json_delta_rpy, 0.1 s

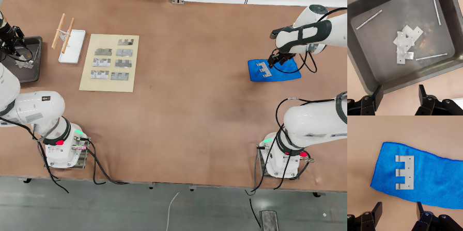R 410 -526 124, 0 -1 -100, 36 -93 0, 62. L 415 808 145, -2 2 -100, 99 -17 -3, 63. Camera -285 1 1067, 37 0 -93, 4 -100 2

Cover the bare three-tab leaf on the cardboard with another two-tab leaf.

{"left": {"position": {"x": -1.4, "y": 3.1, "z": -3.4}}}
